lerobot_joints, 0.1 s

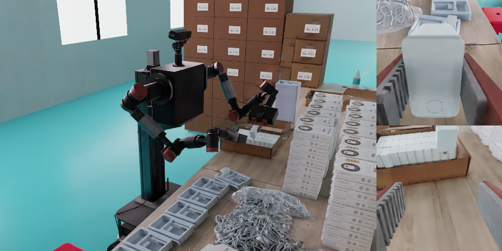R joints 136 -104 -65 -76 44 117 -73, 469 -72 188, 3 91 -40, 100 -4 -3, 49. L joints -119 -94 104 -104 -62 98 43, 484 92 187, 1 -88 -48, -100 -2 2, 28. Torso joints 483. Base. Camera 1166 -1595 859, -52 78 -34, 83 55 0
{"right_j1.pos": 135.6, "right_j2.pos": -104.1, "right_j3.pos": -64.9, "right_j4.pos": -76.0, "right_j5.pos": 44.0, "right_j6.pos": 116.6, "right_j7.pos": -73.1, "right_grip.pos": 70, "left_j1.pos": -119.5, "left_j2.pos": -93.6, "left_j3.pos": 103.8, "left_j4.pos": -103.8, "left_j5.pos": -62.5, "left_j6.pos": 97.6, "left_j7.pos": 43.5, "left_grip.pos": 40, "t1.pos": 483.0, "forward.pos": 0.0, "left.pos": 0.0, "turn_left.pos": 0.0}

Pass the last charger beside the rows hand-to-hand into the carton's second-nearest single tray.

{"right_j1.pos": 134.5, "right_j2.pos": -105.2, "right_j3.pos": -63.0, "right_j4.pos": -74.7, "right_j5.pos": 46.2, "right_j6.pos": 114.9, "right_j7.pos": -75.0, "right_grip.pos": 69, "left_j1.pos": -117.2, "left_j2.pos": -94.9, "left_j3.pos": 101.7, "left_j4.pos": -103.3, "left_j5.pos": -64.7, "left_j6.pos": 95.2, "left_j7.pos": 46.5, "left_grip.pos": 0, "t1.pos": 483.0, "forward.pos": -0.1, "left.pos": 0.0, "turn_left.pos": 0.0}
